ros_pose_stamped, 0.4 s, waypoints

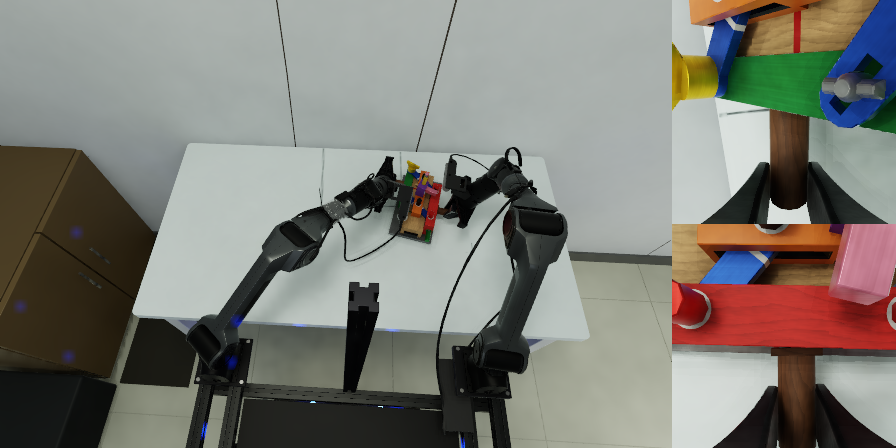R 424 -273 46, 6 37 -93, 98 -20 -2, 19. L 526 -106 46, 66 -32 -68, -67 16 -73, 20. Camera -179 21 1016, 49 3 -87, 4 -100 -1
right_pose: {position: {x: 0.4240, y: -0.2732, z: 0.0463}, orientation: {x: -0.761, y: -0.619, z: -0.143, w: 0.127}}
right_gripper: {position: 0.0194}
left_pose: {position: {x: 0.5258, y: -0.1055, z: 0.0460}, orientation: {x: -0.542, y: 0.739, z: -0.353, w: 0.189}}
left_gripper: {position: 0.0204}

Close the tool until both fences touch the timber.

right_pose: {position: {x: 0.3944, y: -0.2471, z: 0.0428}, orientation: {x: -0.709, y: -0.672, z: -0.118, w: 0.178}}
right_gripper: {position: 0.0000}
left_pose: {position: {x: 0.4933, y: -0.1199, z: 0.0469}, orientation: {x: -0.566, y: 0.720, z: -0.361, w: 0.176}}
left_gripper: {position: 0.0000}
